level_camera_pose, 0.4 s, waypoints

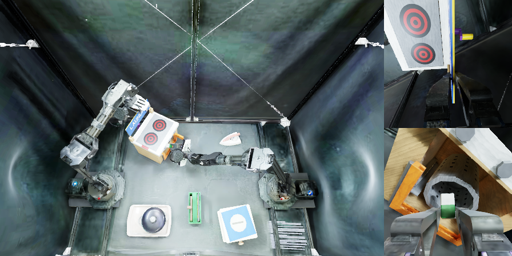R -100 1148 446, -80 36 48, 20 -60 78, 19. L -245 927 555, 4 100 6, -89 1 46, 4. Camera 1231, 1 90 44, 100 -1 0
R475787361420536548520440578019 L439732389504600506411501546004

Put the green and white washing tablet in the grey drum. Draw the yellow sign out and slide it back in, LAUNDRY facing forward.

R470789364419536546518440578000 L439733389507599508411502546000
